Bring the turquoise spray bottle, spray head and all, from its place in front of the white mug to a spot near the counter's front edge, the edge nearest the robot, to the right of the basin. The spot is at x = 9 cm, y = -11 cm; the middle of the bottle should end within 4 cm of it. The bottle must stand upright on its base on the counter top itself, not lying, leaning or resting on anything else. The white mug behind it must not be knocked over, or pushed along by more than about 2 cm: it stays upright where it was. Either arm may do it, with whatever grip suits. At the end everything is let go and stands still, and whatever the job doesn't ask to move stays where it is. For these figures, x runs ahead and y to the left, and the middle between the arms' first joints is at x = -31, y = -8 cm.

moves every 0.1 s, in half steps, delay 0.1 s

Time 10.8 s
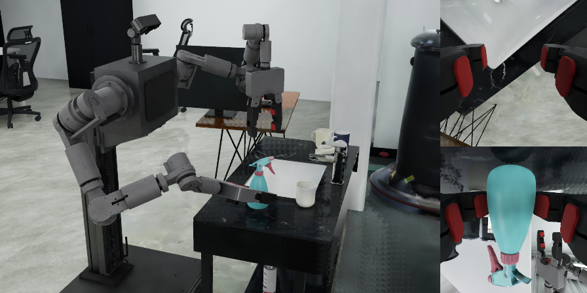C521 R532714681552543573418501558056e408682587 L550687792501600499411500454106e533625838

R397508520499494503490e426508488
R436504512e453504493
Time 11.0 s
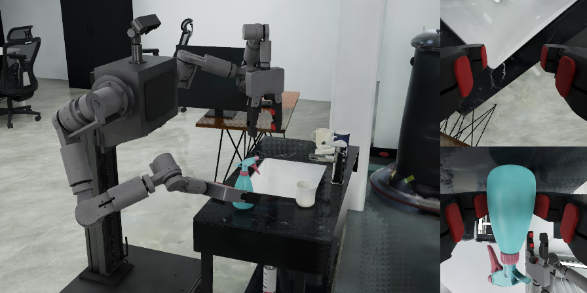C521 R520715684550544575417500555056e400684586 L550687792501600499411500454106e533625838

R475504502e482500496
R496500499
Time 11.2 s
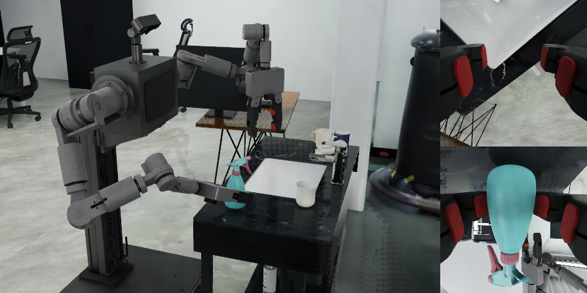C521 R514715685549544575416500555056e395684585 L550687792501600499411500454106e533625838

hold
hold
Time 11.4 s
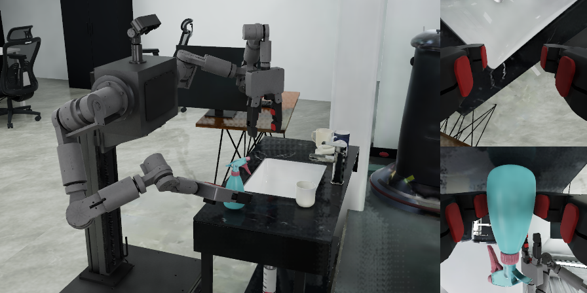C521 R514716685549544575416500555056e395684585 L550687792501600499411500454106e533625838

hold
R500502500
R500506500
R500508500
R500508500
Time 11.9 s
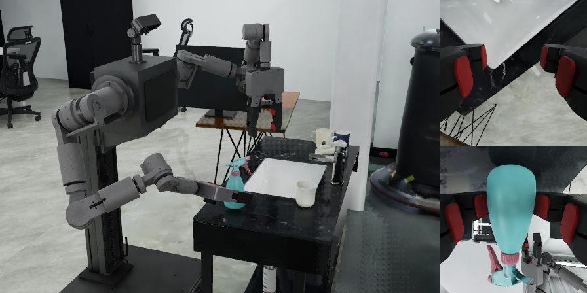C521 R514715685549544575416500555056e395684585 L550687792501600499411500454106e533625838

R500508500
R500506500
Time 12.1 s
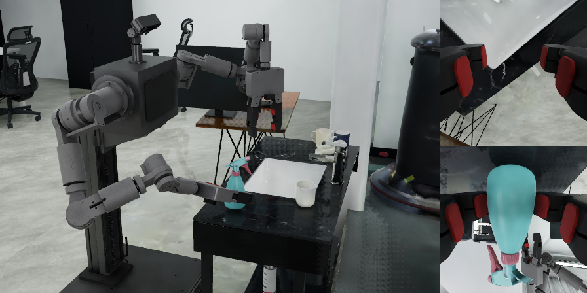C521 R514716685550544575416501555056e394684585 L550687792501600499411500454106e533625838

R500506500
R500506500
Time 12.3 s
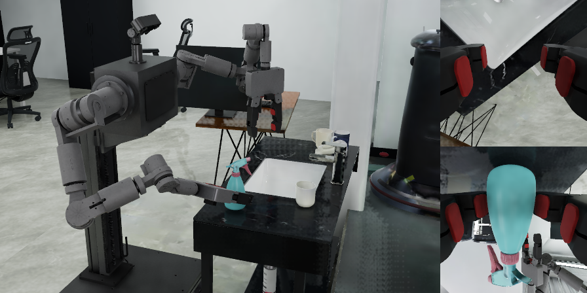C521 R514716685550544575416501555056e394684585 L550687792501600499411500454106e533625838

R500506500
R500506500
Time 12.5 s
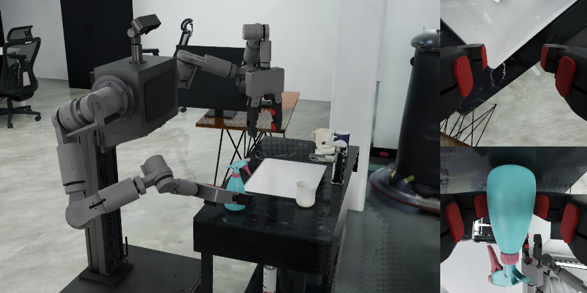C521 R515717684550544575416501555056e394684585 L550687792501600499411500454106e533625838

R500506500
R500506500
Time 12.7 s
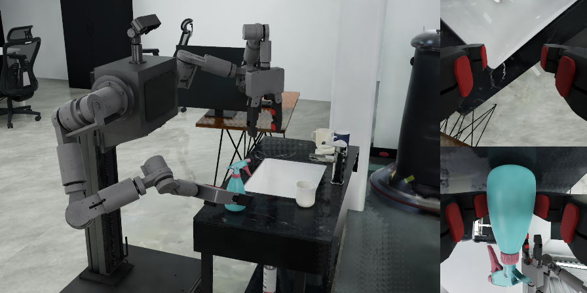C521 R515718684550544575417501555056e394684585 L550687792501600499411500454106e533625838

R498506501
R498506501
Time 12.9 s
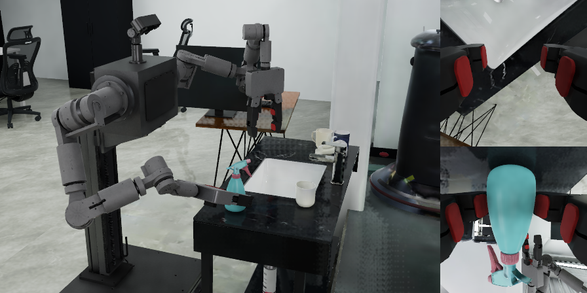C521 R515718684550544575417501555056e394684585 L550687792501600499411500454106e533625838

R500506500
hold
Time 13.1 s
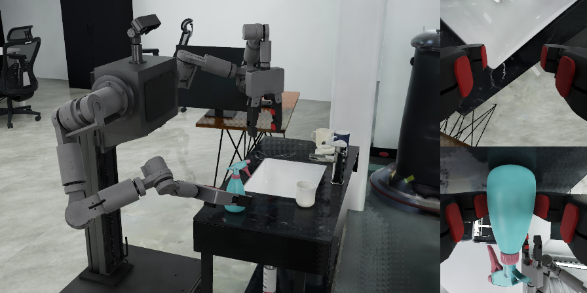C521 R514719684550544575417501555056e394685585 L550687792501600499411500454106e533625838

hold
hold
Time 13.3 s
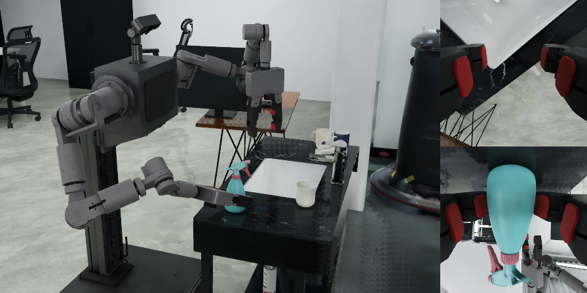C521 R514719684550544575417501555056e394685586 L550687792501600499411500454106e533625838

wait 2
R500500500500498500540
R500500500500498500540
R500502500500500500540
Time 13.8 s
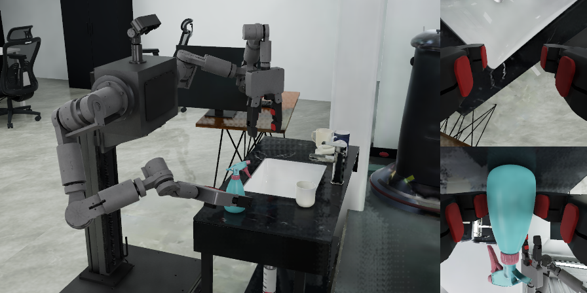C521 R514719685549544575416501555073e394685586 L550687792501600499411500454106e533625838

R500500500500500500518
R500500500500500500528
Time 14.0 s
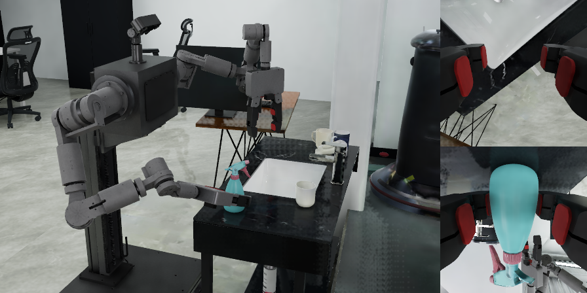C521 R514719685549544575416501555096e394685586 L550687792501600499411500454106e533625838

R500500500500500500506
hold
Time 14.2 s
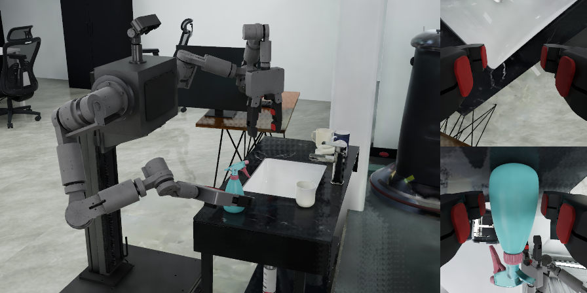C521 R515719685550544575416501555106e394685586 L550687792501600499411500454106e533625838

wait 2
R494496489
R489490481
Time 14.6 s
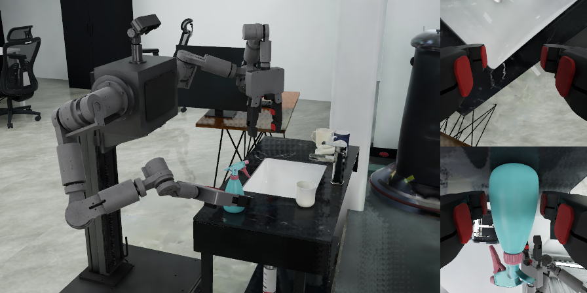C521 R514719685549543575416500555106e394684585 L550687792501600499411500454106e533625838

R486490478
R486490478
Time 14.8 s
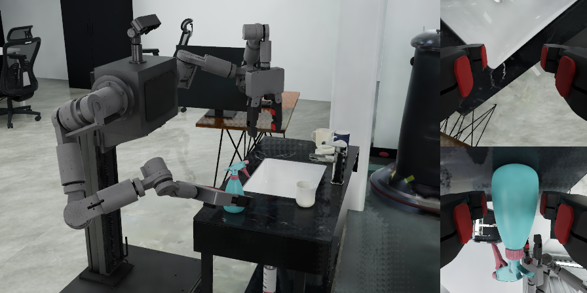C521 R514718682550543575416500555106e392684584 L550687792501600499411500454106e533625838

R486490479
R486488479
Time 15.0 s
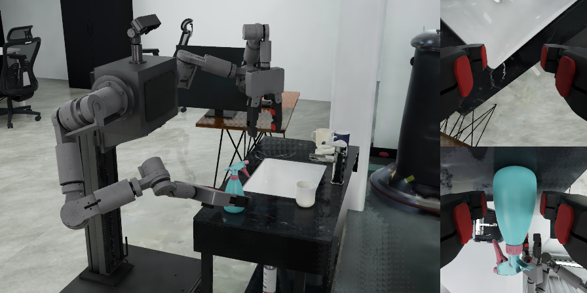C521 R512717680550543575416500555106e391683583 L550687792501600499411500454106e533625838

R488492485
R489490487
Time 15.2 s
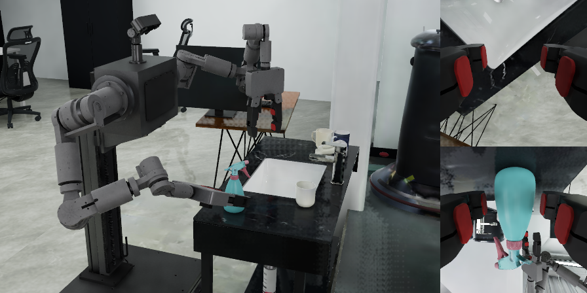C521 R511715678550543575416500555106e389682582 L550687792501600499411500454106e533625838

R488484483
R489482481
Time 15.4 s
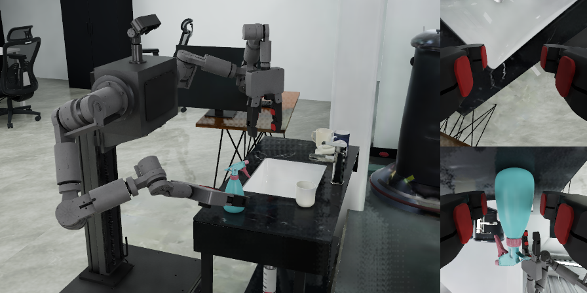C521 R510714676550543575416500555106e388682581 L550687792501600499411500454106e533625838

R489482483
R488482483
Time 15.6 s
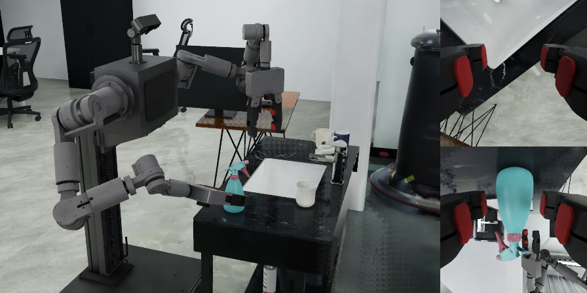C521 R508712674550543575416500555106e387681579 L550687792501600499411500454106e533625838

R487482481
R491486486
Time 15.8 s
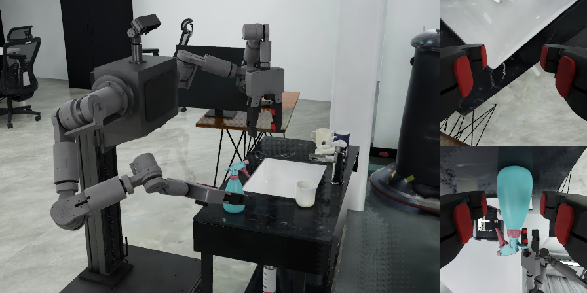C521 R507710672550543575416501555106e386680578 L550687792501600499411500454106e533625838

R492484488
R492478488
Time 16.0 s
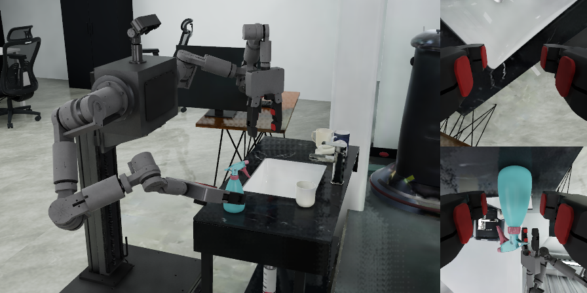C521 R506709671550543575416501555106e385679577 L550687792501600499411500454106e533625838

R493476486
R491478486
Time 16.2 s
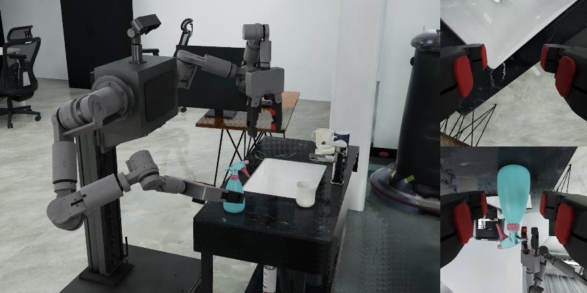C521 R505707670549544575416500555106e385678576 L550687792501600499411500454106e533625838

R492478488
R492476488
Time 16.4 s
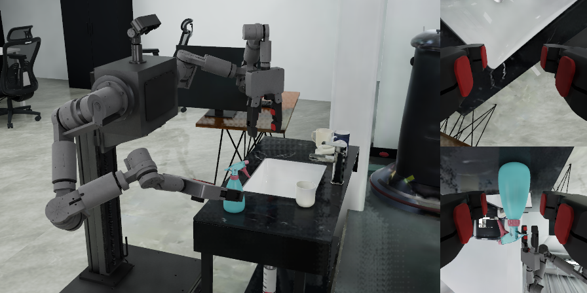C521 R504705668549544575416500555106e384677575 L550687792501600499411500454106e533625838

R495486491
R499496496
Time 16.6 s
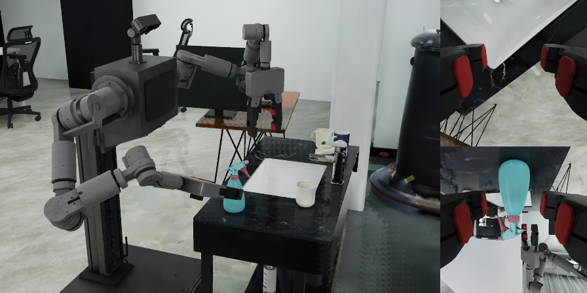C521 R503702667550543575416500555106e384676574 L550687792501600499411500454106e533625838

hold
Re502506506
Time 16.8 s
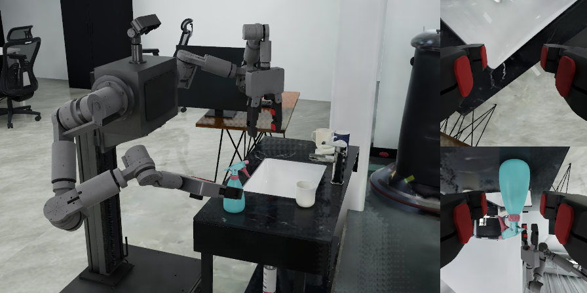C521 R503702667550543575416500555106e384676574 L550687792501600499411500454106e533625838

Re502506506
hold
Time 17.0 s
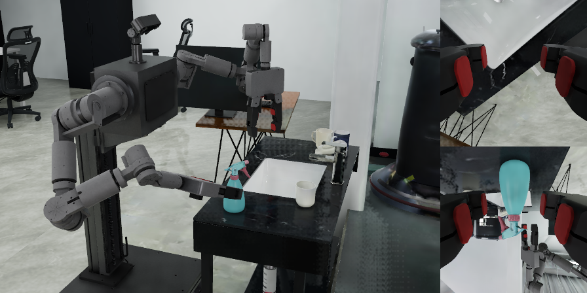C521 R503702666549544575416500555106e384676574 L550687792501600499411500454106e533625838

hold
hold
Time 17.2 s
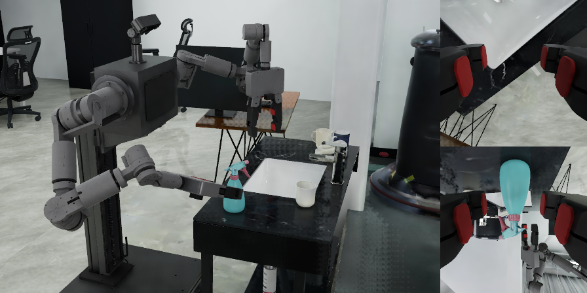C521 R503702666550544575416501555106e384676574 L550687792501600499411500454106e533625838

hold
hold
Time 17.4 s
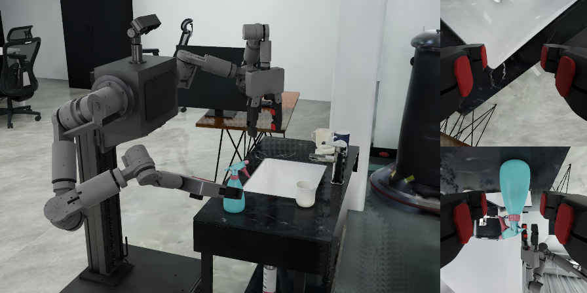C521 R503702666550544575416501555106e384676574 L550687792501600499411500454106e533625838

hold
hold
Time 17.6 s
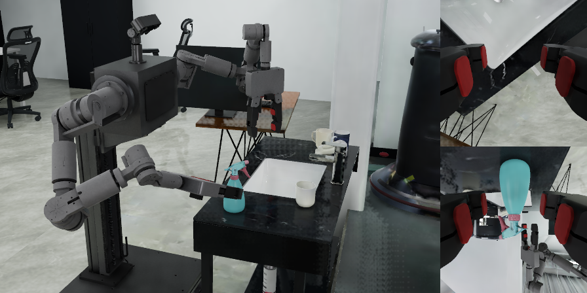C521 R503702666550544575416501555106e384676574 L550687792501600499411500454106e533625838

hold
hold
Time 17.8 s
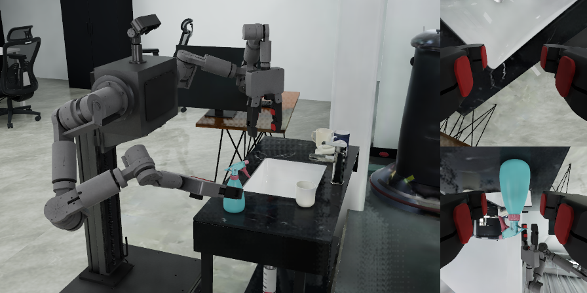C521 R503702666550544575416501555106e384676574 L550687792501600499411500454106e533625838

hold
hold
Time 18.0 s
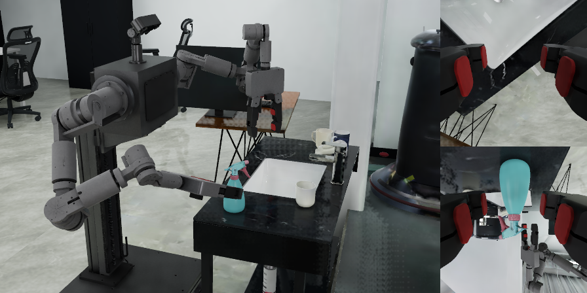C521 R503702666550544575416501555106e384676574 L550687792501600499411500454106e533625838

hold
hold
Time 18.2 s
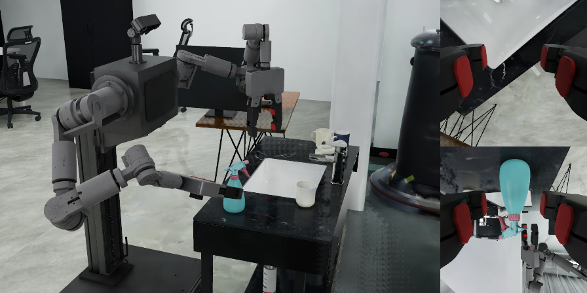C521 R503702666550544575416501555106e384676574 L550687792501600499411500454106e533625838

done
